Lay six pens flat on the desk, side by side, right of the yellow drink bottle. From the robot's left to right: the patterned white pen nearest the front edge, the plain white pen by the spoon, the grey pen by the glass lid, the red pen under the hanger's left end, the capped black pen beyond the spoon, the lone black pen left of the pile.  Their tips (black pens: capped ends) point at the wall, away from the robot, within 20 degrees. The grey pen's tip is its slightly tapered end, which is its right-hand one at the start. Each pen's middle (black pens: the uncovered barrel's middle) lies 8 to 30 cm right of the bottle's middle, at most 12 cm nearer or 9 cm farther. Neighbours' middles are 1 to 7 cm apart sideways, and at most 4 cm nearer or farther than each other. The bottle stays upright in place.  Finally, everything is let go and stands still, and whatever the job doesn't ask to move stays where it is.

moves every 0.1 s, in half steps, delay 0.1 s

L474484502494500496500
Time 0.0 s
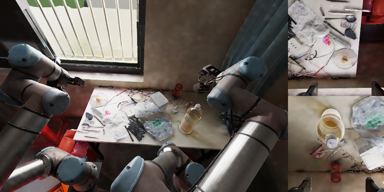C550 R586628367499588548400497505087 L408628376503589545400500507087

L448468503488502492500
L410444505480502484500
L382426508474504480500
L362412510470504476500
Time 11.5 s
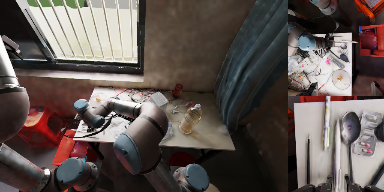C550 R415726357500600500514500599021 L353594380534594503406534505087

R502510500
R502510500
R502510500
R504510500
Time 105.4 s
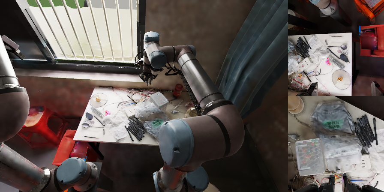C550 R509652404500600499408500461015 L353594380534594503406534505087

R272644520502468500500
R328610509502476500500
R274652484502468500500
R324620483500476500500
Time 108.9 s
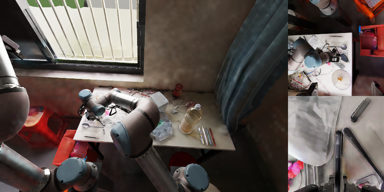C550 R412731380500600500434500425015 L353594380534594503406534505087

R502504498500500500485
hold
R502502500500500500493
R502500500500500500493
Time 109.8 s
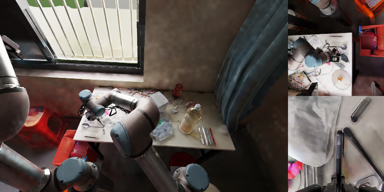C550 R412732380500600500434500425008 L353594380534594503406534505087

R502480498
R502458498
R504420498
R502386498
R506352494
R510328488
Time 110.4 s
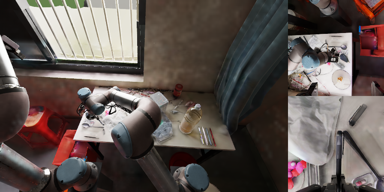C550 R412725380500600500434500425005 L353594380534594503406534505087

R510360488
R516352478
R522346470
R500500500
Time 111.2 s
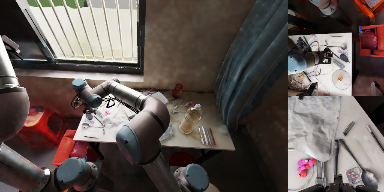C550 R414705378500600500434500425000 L353594380534594503406534505087

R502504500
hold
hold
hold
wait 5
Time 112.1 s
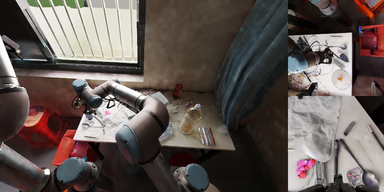C550 R414706378500600500434500425000 L353594380534594503406534505087

hold
R496508504500500500517
R492520510498500498517
R490528512498500498517
R492538512498500498517
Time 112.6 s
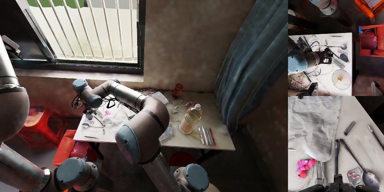C550 R414706378500600500434500425006 L353594380534594503406534505087

R494546508498500498505
R496550504
R496552502
R498554500
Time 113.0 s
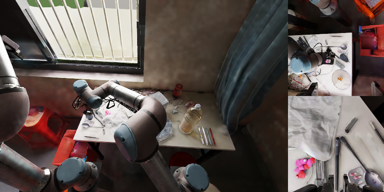C550 R413710379501600499434500425017 L353594380534594503406534505087

R500556500
R500556500
R500554500
R500554500
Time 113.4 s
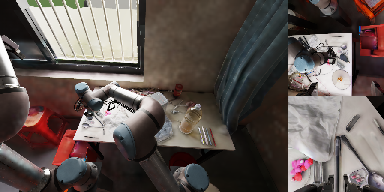C550 R413716379501600499434500425017 L353594380534594503406534505087

R500556500
R500556498
R500556498
R500556498
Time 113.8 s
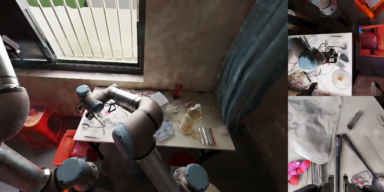C550 R413722379501600499434500425017 L353594380534594503406534505087

R500556498
R500558498
R500556498
R500548498
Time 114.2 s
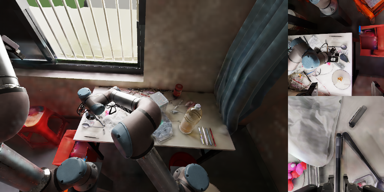C550 R413728379501600499434500425017 L353594380534594503406534505087

R500538498
R500528498
R500520498
R500514498500500500483
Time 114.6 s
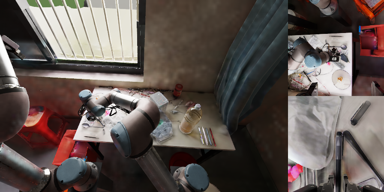C550 R413732379501600499434500425017 L353594380534594503406534505087

R500510498500500500483
R500508500500500500483
R500508498
R500500500500500500492
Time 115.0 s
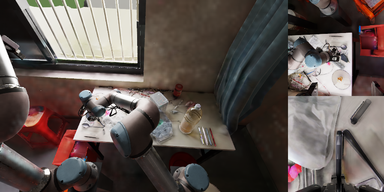C550 R413733379500600500434500425008 L353594380534594503406534505087

R500500500500500500492
R500498500500500500492
R500496500
R500494498
R500494498
R500494498
R500494498
R500496500
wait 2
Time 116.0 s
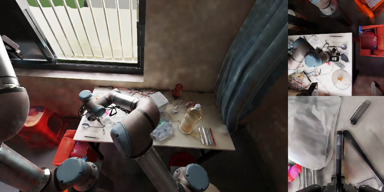C550 R413732379500600500434500425008 L353594380534594503406534505087

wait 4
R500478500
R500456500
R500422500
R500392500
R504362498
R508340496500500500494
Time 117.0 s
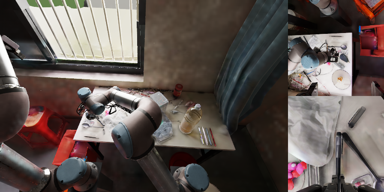C550 R413724379500600500434500425003 L353594380534594503406534505087

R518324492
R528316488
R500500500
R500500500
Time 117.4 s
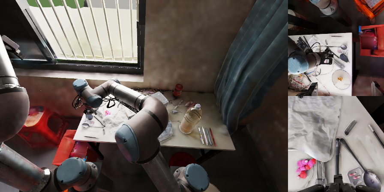C550 R414705378500600499434500425000 L353594380534594503406534505087

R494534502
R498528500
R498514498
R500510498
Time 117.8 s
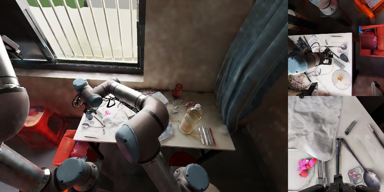C550 R414706379500600500434500425000 L353594380534594503406534505087

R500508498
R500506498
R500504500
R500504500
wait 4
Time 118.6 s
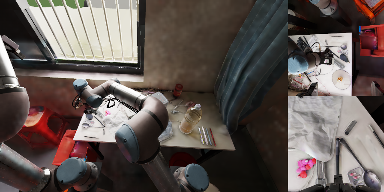C550 R414707378500600500434500425000 L353594380534594503406534505087

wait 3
R500512500500500500517
R498524500500500500517
R498534500500500500517
R498544498500500500517
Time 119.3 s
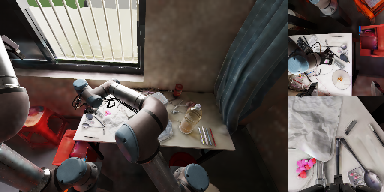C550 R414708379500600500434500425006 L353594380534594503406534505087

R498544498500500500505
R498546498
R498546498
R498548498
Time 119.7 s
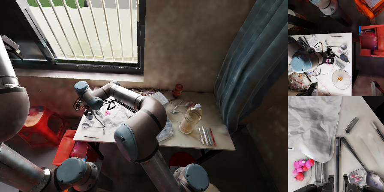C550 R414713379500600500434500425017 L353594380534594503406534505087

R498550498
R498550498
R498548498
R498546498
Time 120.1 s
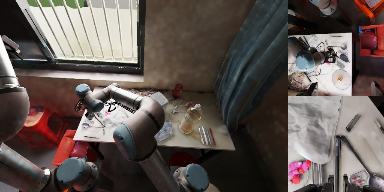C550 R413719379500600500434500425017 L353594380534594503406534505087

R498538498
R500534498
R500532498
R500530498
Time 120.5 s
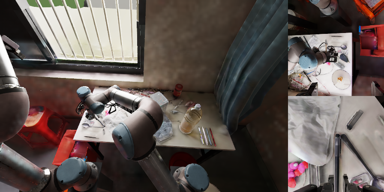C550 R413723378500600500434500425017 L353594380534594503406534505087

R500528498
R500528498
R500526498
R502524498
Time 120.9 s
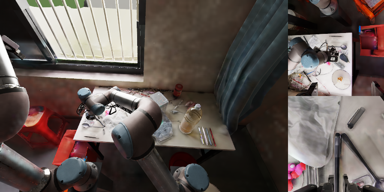C550 R413727378500600500434500425017 L353594380534594503406534505087

R502520498
R502516498
R502514498
R500514498
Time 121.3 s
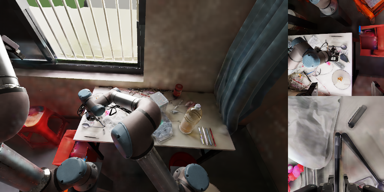C550 R413729378500600500434500425017 L353594380534594503406534505087

R500514498
R500512500
R500512498
R500512498
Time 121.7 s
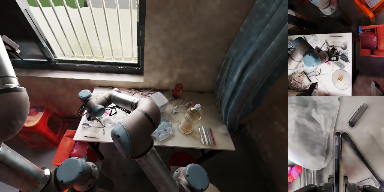C550 R413730378500600500434500425017 L353594380534594503406534505087

R502510498
R502510498
R502510498
R500510500
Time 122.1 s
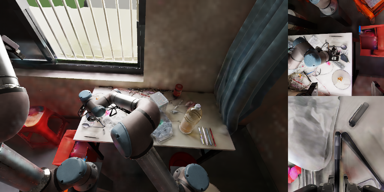C550 R413732378500600500434500425017 L353594380534594503406534505087

R500510500
R500508500
R500508500
R500508500
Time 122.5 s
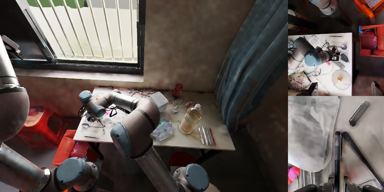C550 R413733378500600500434500425017 L353594380534594503406534505087

R502508498
R502510498
R502510498
R502510498
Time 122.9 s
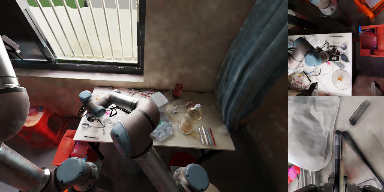C550 R413733379500600500434500425017 L353594380534594503406534505087

R500500500
hold
R500498500
R500496500
R502494498
R502494498
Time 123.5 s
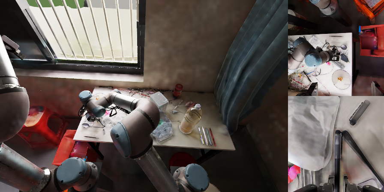C550 R413733379500600500434500425017 L353594380534594503406534505087

R500494500
R502494502502500502500
R502492504
R502492504
R502492504
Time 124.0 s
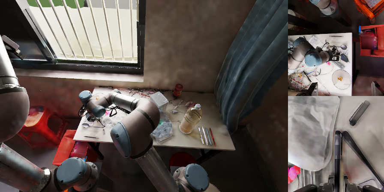C550 R413732378500600500434500425017 L353594380534594503406534505087

R502494502502498500483
R502494502500498500483
R502496500500498500483
hold
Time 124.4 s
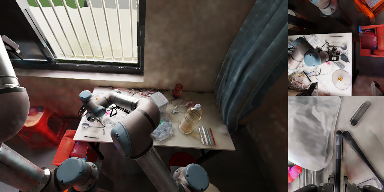C550 R413732379500600500434500425012 L353594380534594503406534505087

R500498500500500500493
R500498500500500500493
R500498500500500500493
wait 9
R500498502500502500493
R500498504500506500493
R500498506500508500493
R500498506500508500493
R500498506500508500493
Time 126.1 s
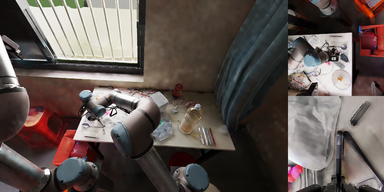C550 R413731379500600500433500425008 L353594380534594503406534505087

R500500508500508500493
R498500508500508500493
R498502508500508500493
R498502508500506500493
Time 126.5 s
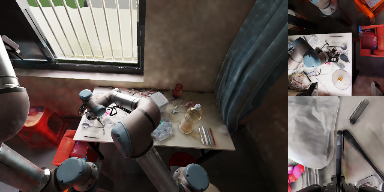C550 R413731380499600501431500428008 L353594380534594503406534505087

R498504506
R498506506500506500493
R496506506
R496506506500506500493
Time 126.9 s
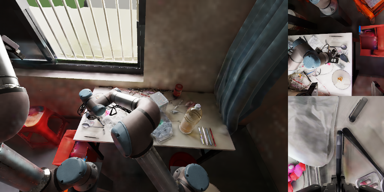C550 R413730381499600501429500429008 L353594380534594503406534505087

R496506506500506498493
R496506506498506498493
R496506506
R496506506
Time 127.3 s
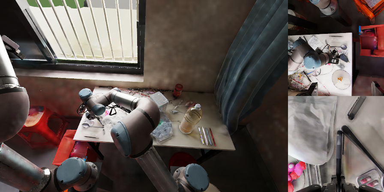C550 R412730382499600501428500431008 L353594380534594503406534505087

R496506506500504500493
R496506504
R494506504
R494506504500504500493
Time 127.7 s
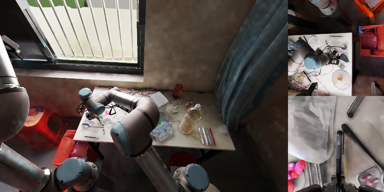C550 R412730382500600501427500432008 L353594380534594503406534505087

R492504506
R494506504
R496506502
R496506502500502500493
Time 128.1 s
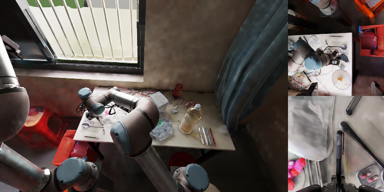C550 R411730383499600501426500433008 L353594380534594503406534505087

R494506502
R494504504500504500493
R492504504
R492504504
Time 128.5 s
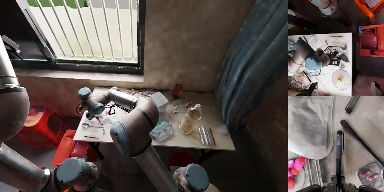C550 R410730384499600501425500434008 L353594380534594503406534505087

R494506502
R494504500
R496504500
R496502500
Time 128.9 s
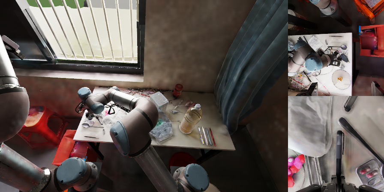C550 R410730384499600501424500434008 L353594380534594503406534505087

R496502500
R498500500
hold
R498500498
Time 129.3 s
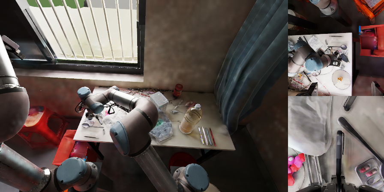C550 R409729384499600501424500434008 L353594380534594503406534505087

R498498498
R498496498
R498496498
R500494500
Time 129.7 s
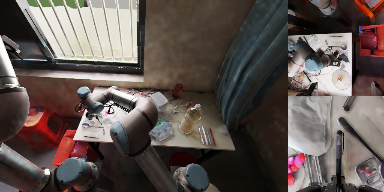C550 R409729384499600501424500434008 L353594380534594503406534505087

R500494500
R500492500
R498492500
R498492500
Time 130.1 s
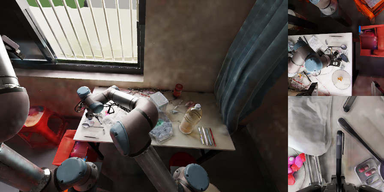C550 R409728384500600501424500434008 L353594380534594503406534505087

R498490500
R498490500
R500490500
R500492500
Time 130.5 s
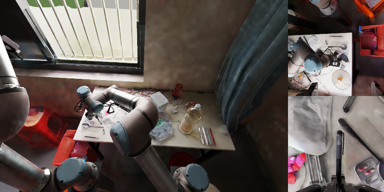C550 R409727384500600501424500434008 L353594380534594503406534505087

R500492500
R500492500
R498492500
R498492500
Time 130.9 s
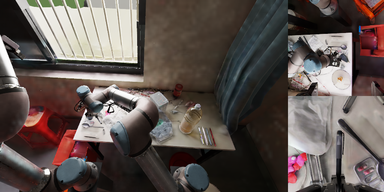C550 R409726384500600501424500434008 L353594380534594503406534505087

R498490500
R498490500
R500492500
R500496500
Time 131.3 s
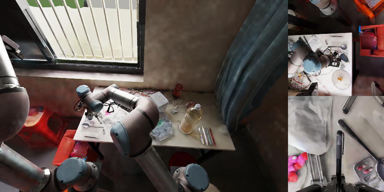C550 R409725384500600501424500434008 L353594380534594503406534505087

hold
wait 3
R500478500
R500456500
R502420498
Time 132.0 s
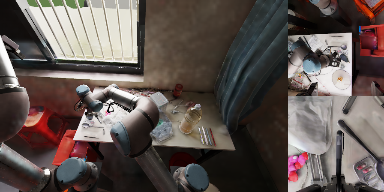C550 R409724384500600501424500434008 L353594380534594503406534505087

R502390498
R510358494
R518334492
R532320485
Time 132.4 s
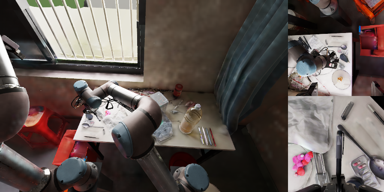C550 R410713384500600501424500434008 L353594380534594503406534505087

R530358490
R540356485
R554358479
R572348471
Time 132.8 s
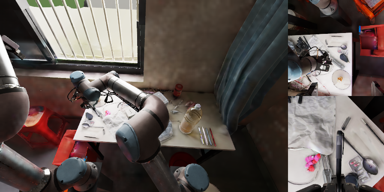C550 R413694382500600501424500434008 L353594380534594503406534505087

R583354467
R593368460
R587394463
R579416465
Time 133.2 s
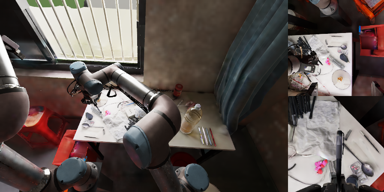C550 R422676379499600501424500434008 L353594380534594503406534505087

R558446475
R538468483
R522484492
R512494496
